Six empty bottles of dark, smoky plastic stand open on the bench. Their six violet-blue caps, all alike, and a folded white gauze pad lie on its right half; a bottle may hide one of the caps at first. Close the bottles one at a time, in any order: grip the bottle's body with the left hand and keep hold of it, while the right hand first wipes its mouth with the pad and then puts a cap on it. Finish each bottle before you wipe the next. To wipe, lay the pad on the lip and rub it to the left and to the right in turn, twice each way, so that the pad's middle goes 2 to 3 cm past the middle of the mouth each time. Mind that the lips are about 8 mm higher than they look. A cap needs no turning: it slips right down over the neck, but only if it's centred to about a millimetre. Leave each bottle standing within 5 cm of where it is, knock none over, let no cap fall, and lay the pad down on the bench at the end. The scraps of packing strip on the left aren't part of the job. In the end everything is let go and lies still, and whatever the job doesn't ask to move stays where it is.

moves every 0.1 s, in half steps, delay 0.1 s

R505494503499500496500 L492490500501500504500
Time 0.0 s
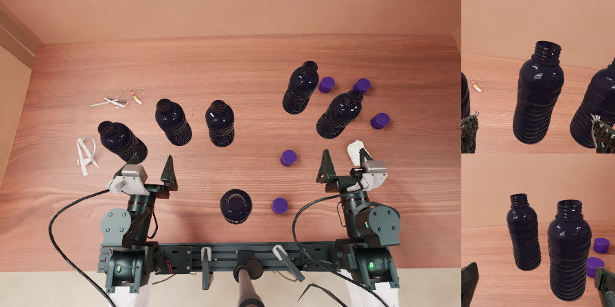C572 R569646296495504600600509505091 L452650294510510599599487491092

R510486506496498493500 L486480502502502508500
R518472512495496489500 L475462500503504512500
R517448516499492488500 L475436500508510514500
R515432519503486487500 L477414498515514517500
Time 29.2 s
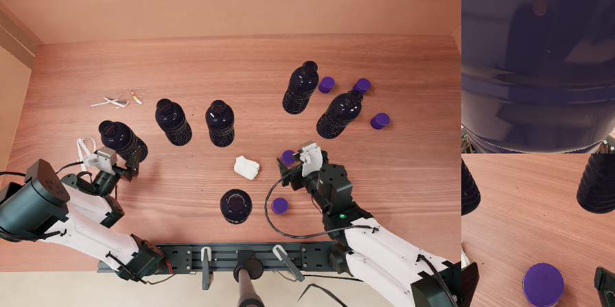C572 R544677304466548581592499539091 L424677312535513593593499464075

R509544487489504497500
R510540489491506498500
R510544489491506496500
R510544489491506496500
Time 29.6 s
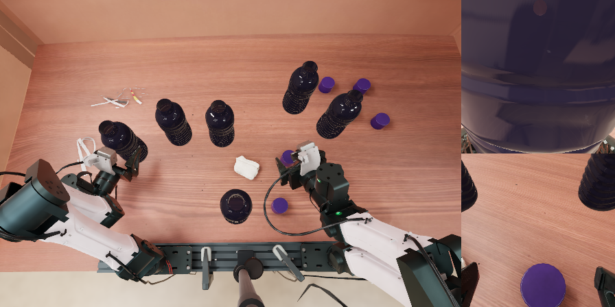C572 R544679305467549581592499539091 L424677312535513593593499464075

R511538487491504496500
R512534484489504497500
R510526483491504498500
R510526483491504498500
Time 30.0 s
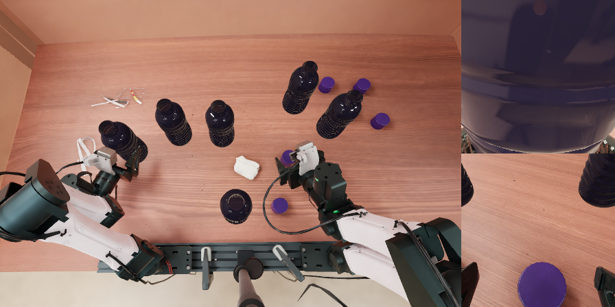C572 R544681305467549580592499538091 L424677312535513593593499464075

R510526483491504498500
R510526483491504498500
R507520488493504498500
R504512493
R503504497
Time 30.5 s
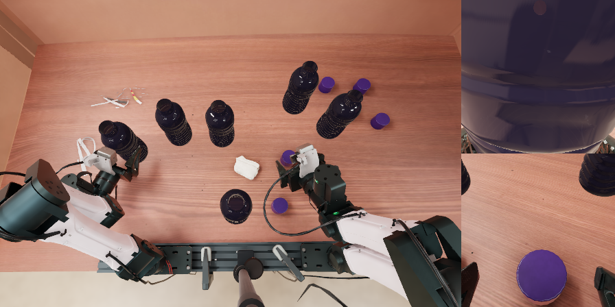C572 R546684303469553579593500537091 L424677312535513593593499465075

R501502498
hold
hold
hold
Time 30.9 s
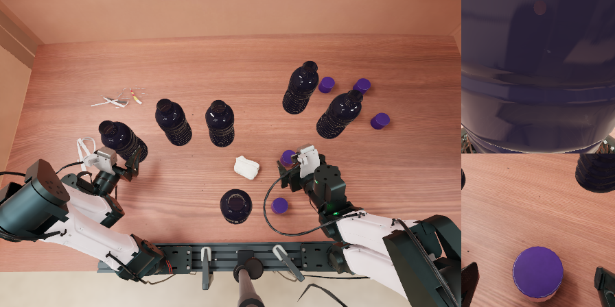C572 R546684303470553579593500536091 L424677312535513593593499465075

hold
R493516504500498500495
R490532511500498500495
R492548510496498499492
R494548510493498498492
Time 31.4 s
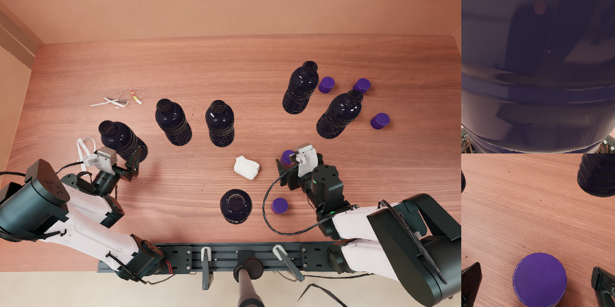C572 R545687305469551580593499536084 L424677312535513593593499465075

R494536510496498499492
R491522515500498500492
R492508517502498501492
R492500517502498501492
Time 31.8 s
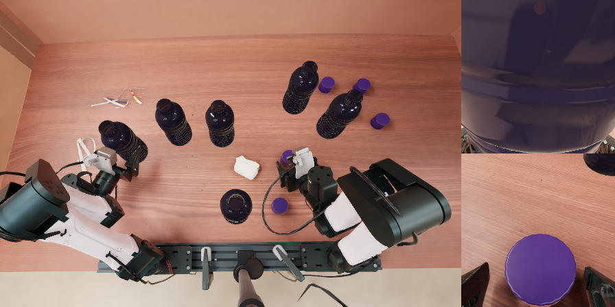C572 R545693304470554578593499536071 L424677312535513593593499465075

R490494517505498503492
R490492519505498503492
R492492517502498501492
R492492517502498501492
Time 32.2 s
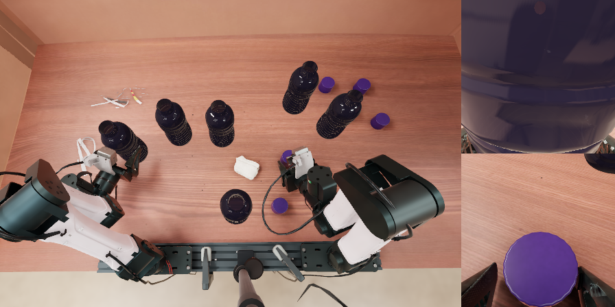C572 R545694304470554578593499536060 L424677312535513593593499465075

R493492512504498501492
R496492509504500501492
R497494505502500501492
R499498502500500500492
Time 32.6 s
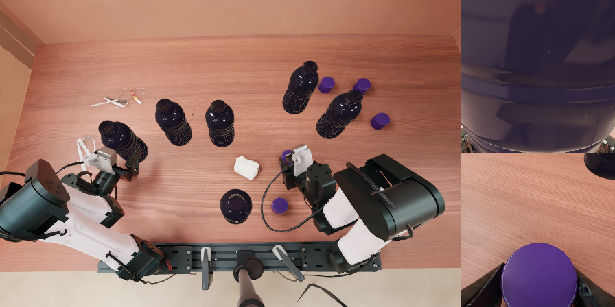C572 R544693306470553579593499536047 L424677312535513593593499465075

R499498502500500500492
R498498501500500500495
R499490502500500500495
R500480500500500500506
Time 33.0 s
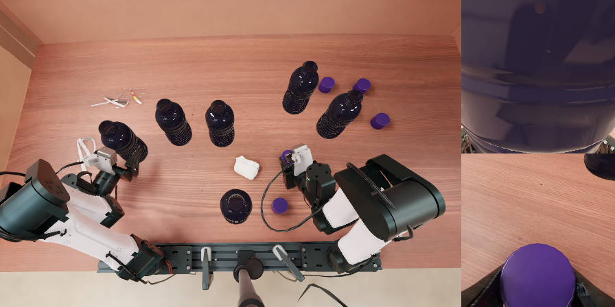C572 R544693306470554579593499536046 L424677312535513593593499465075

R500466500
R499454502
R495446505507498502500
R494440508507498502500
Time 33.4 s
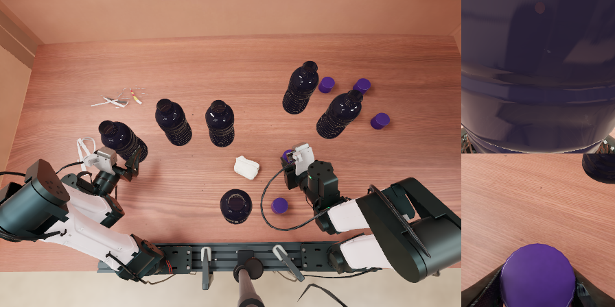C572 R545689305470555578593499536046 L424677312535513593593499465075

R486436508507496502500
R478428510509494504500
R448414514512488505500
R425406513512482505500
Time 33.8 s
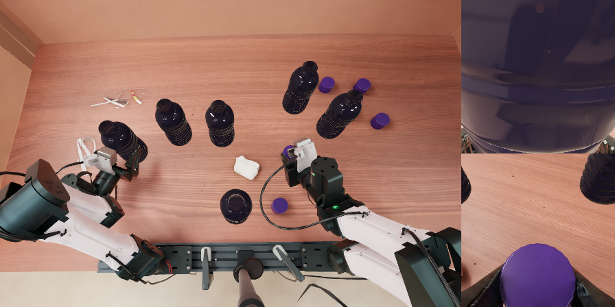C572 R541678306467554577592499540046 L424677312535513593593499465075

R407400514512478505500
R402400511512478505500
R400404503508476506500
R401406499505476505500
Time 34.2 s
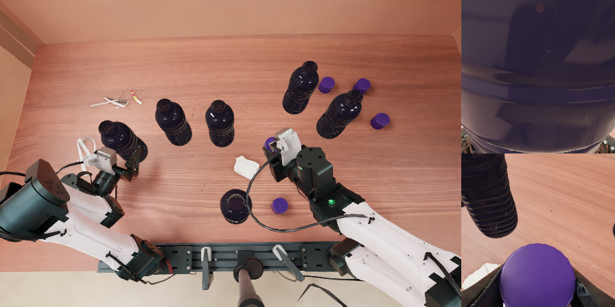C572 R524663307453550573584499555046 L424677312535513593593499465075

R399406493505476505500
R394406490505476505500
R403428492501478502500
R416450495498482501500
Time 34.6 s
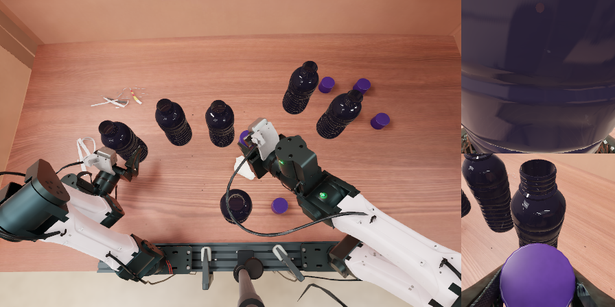C572 R506647305441547565574499567046 L424677312535513593593499465075

R423460497498484499500
R446476498498490499500
R442478499500490500500
R432482499498488499500
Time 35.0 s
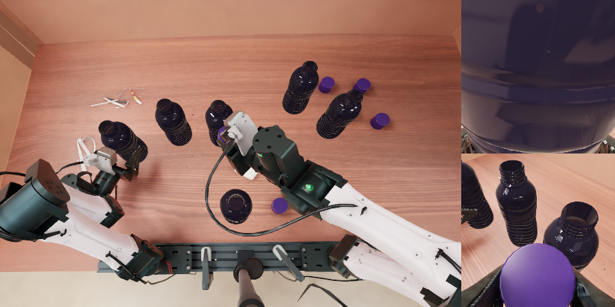C572 R497641304437548561569499572046 L424677312535513593593499465075

R417480497497484497500
R440486499498488499500
R437488498499488498500
R429492496497488497500
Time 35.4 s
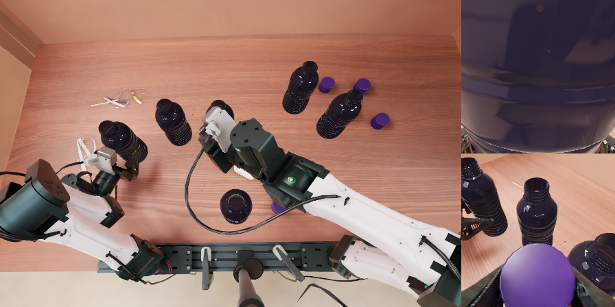C572 R485637304433548556564500577046 L424677312535513593594499465075

R410490495497484497500
R435496496499488498500
R436498500499488498500
R426500501499486496500
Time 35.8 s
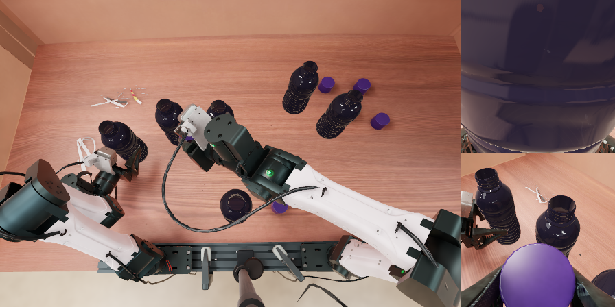C572 R474635304430549551559500581046 L424677312535513593594499465075

R407500501499484496500
R433506497499488496500
R435508503499488496500
R428508510499486496500
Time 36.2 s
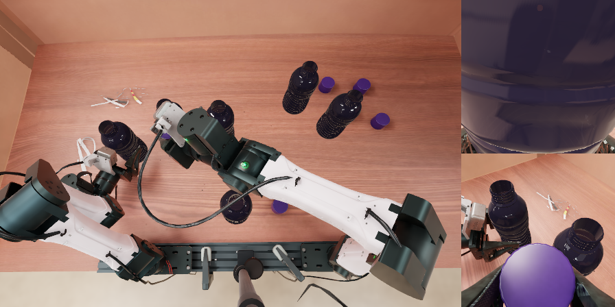C572 R462635304427551547554500584046 L424677312535513593594499465075

R419508515499486496500
R423514508497486495500
R429512504497488497500
R436508502499490498500
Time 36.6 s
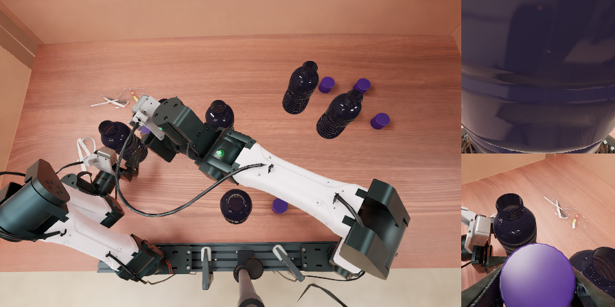C572 R450634307426552542549500587046 L424677312535513593594499465075

R447510501499492498500
R454510498499494496500
R462512496499496496500
R466510496
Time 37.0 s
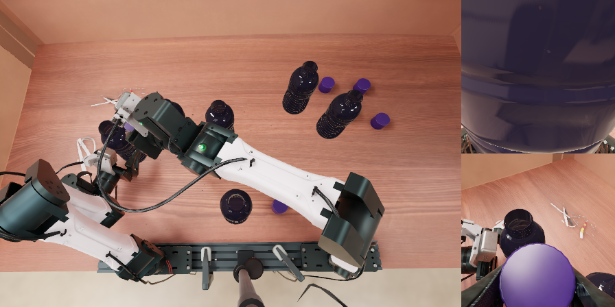C572 R444633307425552540547500588046 L424677312535513593594499465075

R472512497
R475514500
R475516500
R475516498
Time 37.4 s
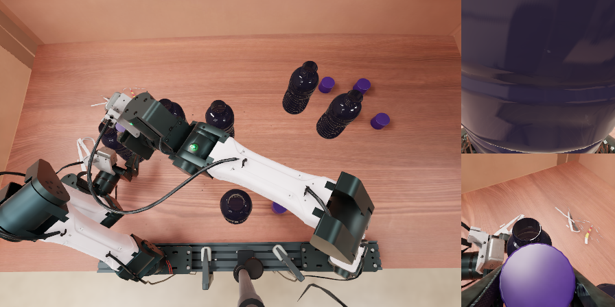C572 R441632306424552539546500589046 L424677312535513593594499465075

R479516499
R485518500
R490518503
R493520504
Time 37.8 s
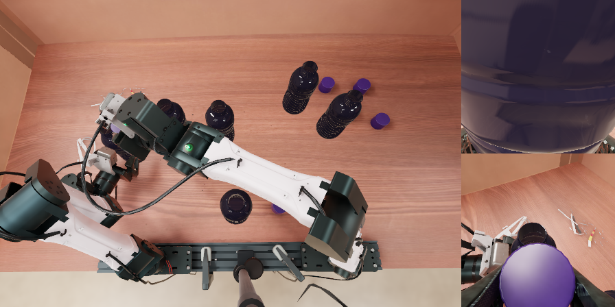C572 R439632306423552538545500589046 L424677312535513593594499465075

R493520504
R493520504
R495518503
R496510501
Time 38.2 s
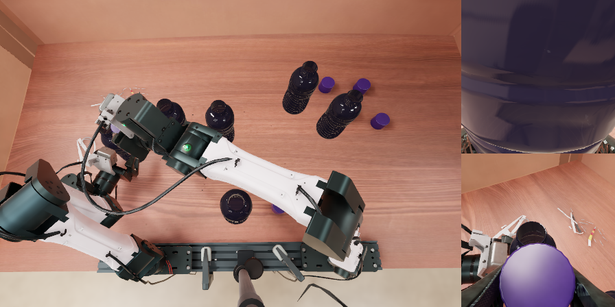C572 R438634306425553539546500589046 L424677312535513593594499465075

hold
hold
hold
hold
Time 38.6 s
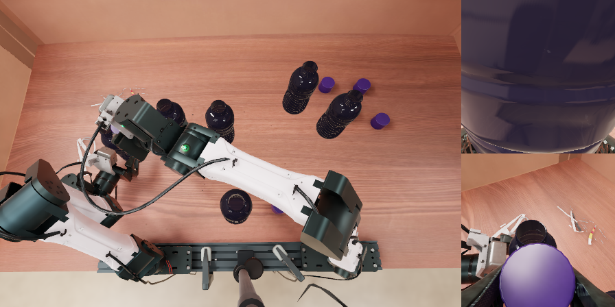C572 R438634306425553539546500589046 L424677312535513593594499465075

hold
R498500499507498513500
R495498497513498526500
R497518495513498528500
R499522490513498526500
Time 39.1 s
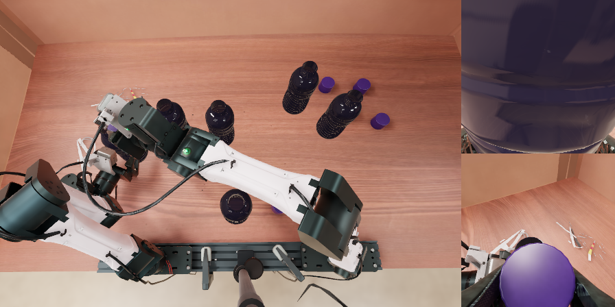C572 R434635308419540543546500589046 L424677312535513593594499465075

R491506490512498524500
R484512494508498516500
R479522497504500507500
R478544502
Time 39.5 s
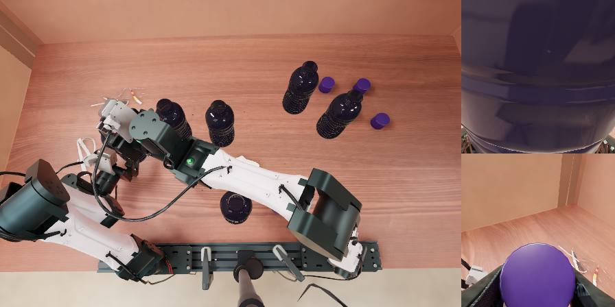C572 R431632308413523544545499589046 L424677312535513593594499465075

R477540506
R477512508
R482492509
R486494508
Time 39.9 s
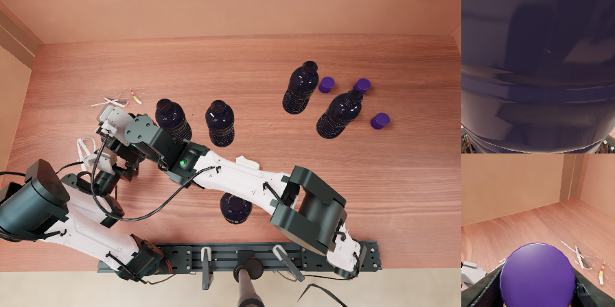C572 R427637309414525544546499589046 L424677312535513593594499465075

R486504508
R486510508
R487510505
R492506502
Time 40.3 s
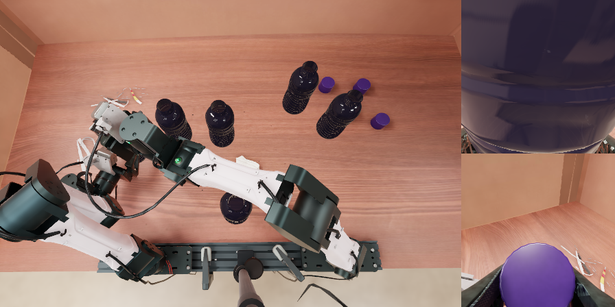C572 R425637310414525544546499589046 L424677312535513593594499465075

R498502501
hold
hold
R493504504
R486508510
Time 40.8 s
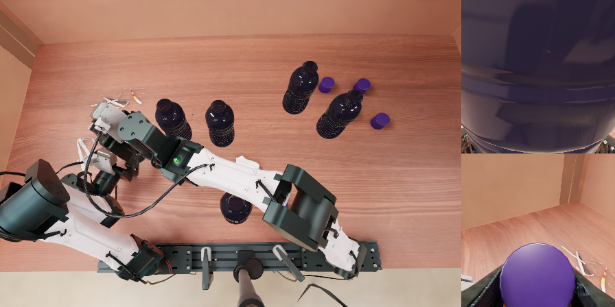C572 R424637310414525544546499589046 L424677312535513593594499465075

R486510510
R489514507
R495516505497500495500
R495520503496498493500
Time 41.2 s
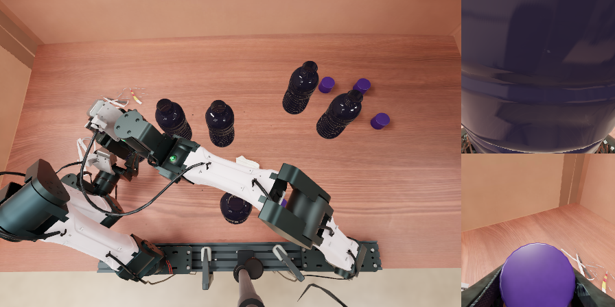C572 R422637311414525545546499589046 L424677312535513593594498465075

R497524503492498486500
R498528501489498480500
R499532502488498476500
R499536502485498475500
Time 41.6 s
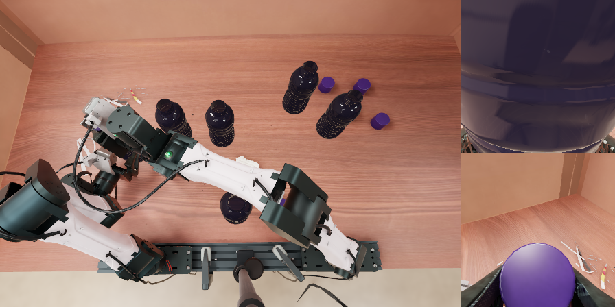C572 R422638311417535543546499589046 L424677312535513593594499465075

R499542502485498475500
R499548502488500476500
R501548502489500482500
R500554500492498486500
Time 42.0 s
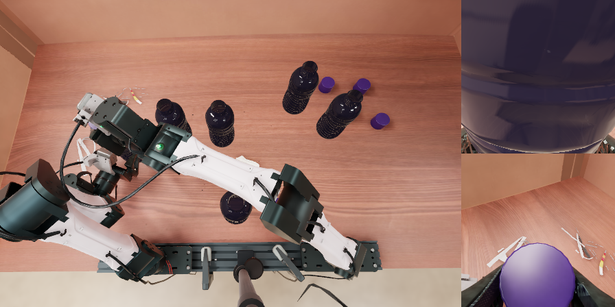C572 R422638311421546541546499589047 L424677312535513593594499465075

R500560500493498487500
R500566500493498487500
R500572500492498486500
R502572499492498486500
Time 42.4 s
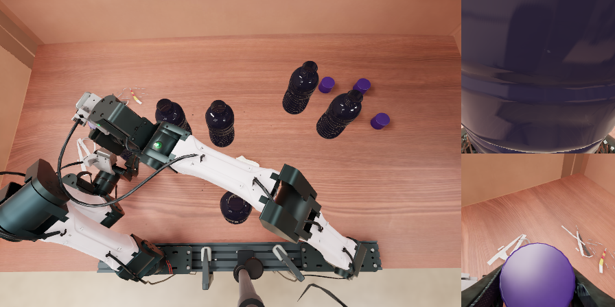C572 R422638311422547541546499589047 L424677312535513593594499465075

R502572499493498487500
R502572499493498487500
R502572499493498487500
R502572499493498487500
R502572499493498487500
R502570499493500487500
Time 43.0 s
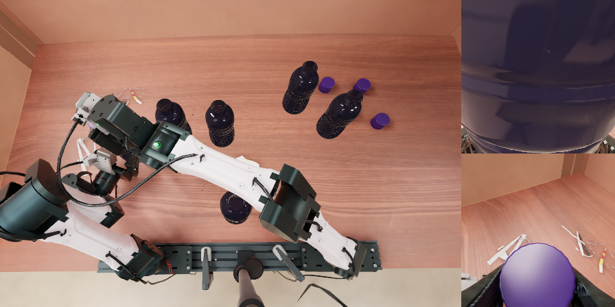C572 R421638312422547541546499589047 L424677312535513593594498465075

R504570499493500487500
R504570501493500487500
R504570499493500487500
R504570499493500487500
R504570499492500486500
R504570499492500486500
R504570499493500487500
R504570499493500487500
R500500500500500500500
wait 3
R500496500
R500488500
R500482500
R500474500
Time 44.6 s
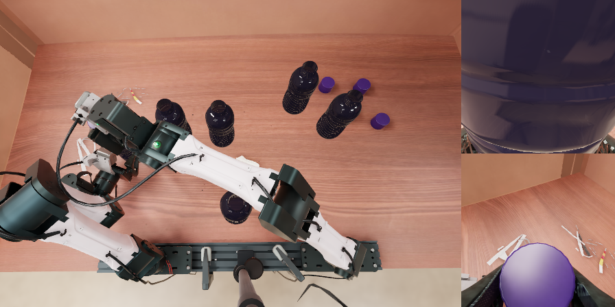C572 R421638312422547541546499589047 L424677312535513593594498465075

R500468500
R498462501
R498460501502500506500
R498462501502500508500
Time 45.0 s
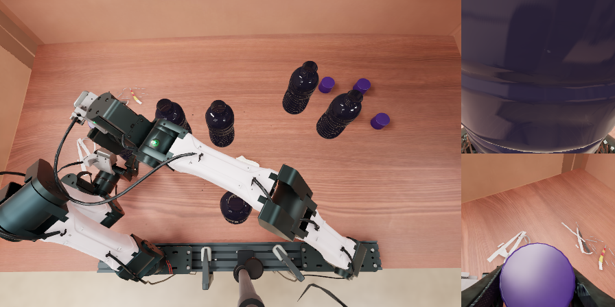C572 R421638312423550540546499589047 L424677312535513593594499465075

R498462501502500508500
R500462500504500507500
R498462501504500507500
R500462500504500507500
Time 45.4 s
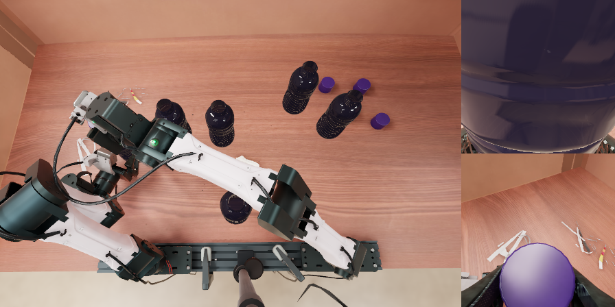C572 R421638312423550540546499589047 L424677312535513593594499465075

R498462501504500507500
R500462500504500507500
R500464500504500507500
R502478499
R502480499
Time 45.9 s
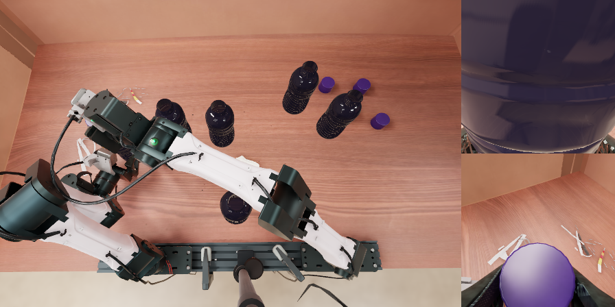C572 R421636312423548541546499589047 L424677312535513593593499465075

R502482499
R502482499
R502482499
R502482499
R502484499
R502484499
R502486499
R502486499
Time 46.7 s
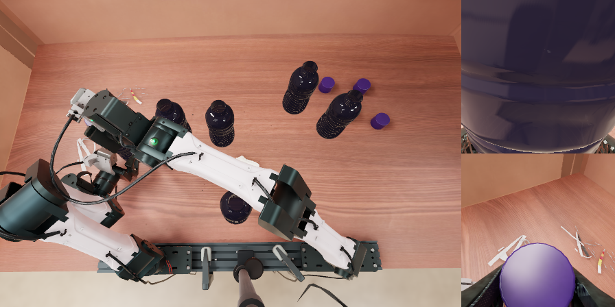C572 R421635312422548541546499589047 L424677312535513593593499465075

R502490499
R502492499
hold
hold
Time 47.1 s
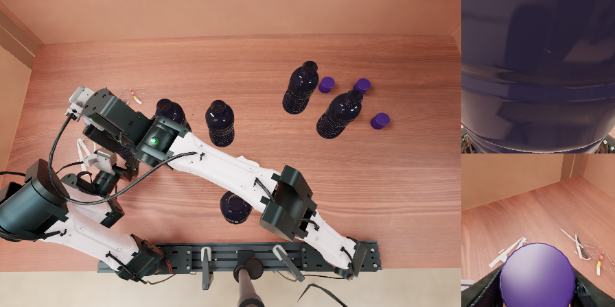C572 R421633312422547541546499589047 L424677312535513593593499465075

R500504500
R500504500
R500504500
R500504500
R500504500
R500504500
R500504500
R500504500
R508504498
R514504496
R523508494497500495500
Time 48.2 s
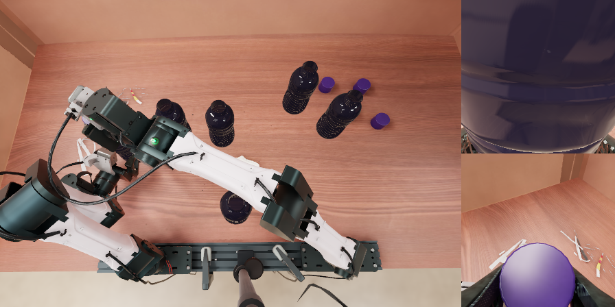C572 R421632312421546541546499589047 L424677312535513593593499465075

R528516495496500493500
R532522496496500491500
R536530497493500489500
R543528497493500489500
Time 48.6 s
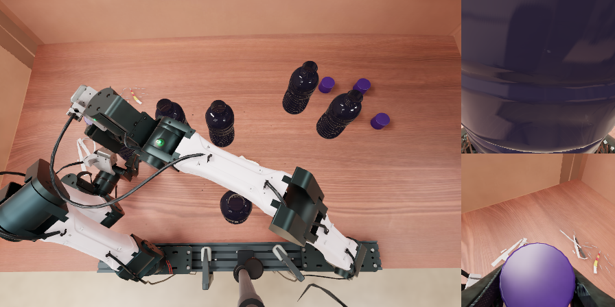C572 R425630310422547541546499589047 L424677312535513593593499465075

R547524496493500489500
R553522499495500489500
R558520501495500489500
R562524500495500489500
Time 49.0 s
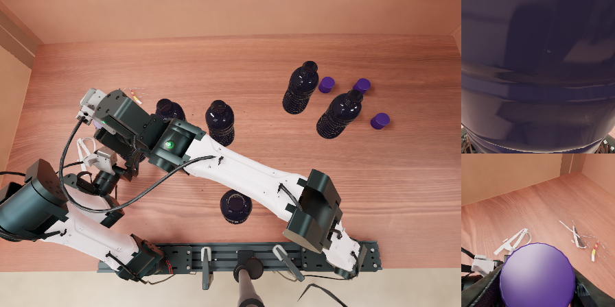C572 R432629308423550540546500589047 L424677312535513593594499465075

R564526500493498487500
R562532498493498487500
R555538498495498487500
R541544498495498489500
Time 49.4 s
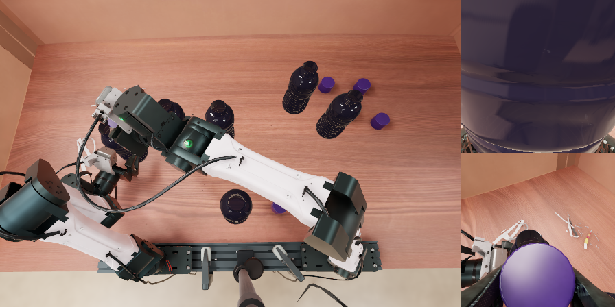C572 R440628307424552540546500589047 L424677312535513593594499465075

R515548500495498489500
R497548503496498491500
R490548503496498491500
R491548504496500491500
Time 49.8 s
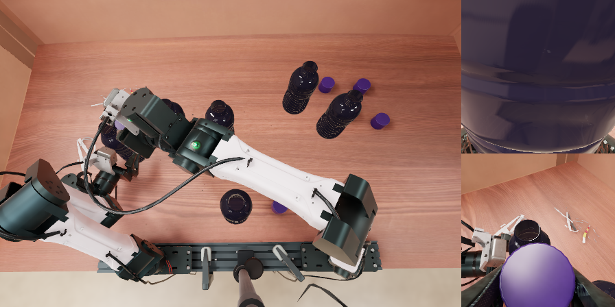C572 R442629306425553539546500589047 L424677312535513593594499465075

R485548506496500493500
R479548506496500491500
R474548505496500491500
R472550503496500491500
R477554500496498491500
R484554502495500489500
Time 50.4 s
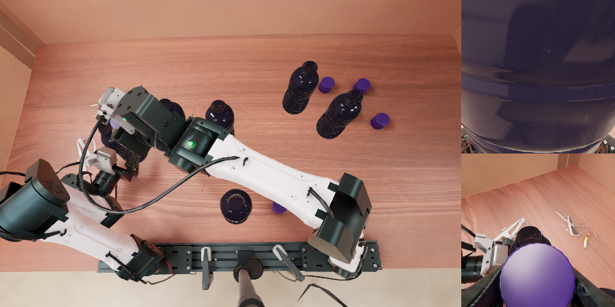C572 R440628306424552539545500589047 L424677312535513593594499465075

R488554503495500489500
R488552503495500489500
R490554503495500489500
R490552503495500489500
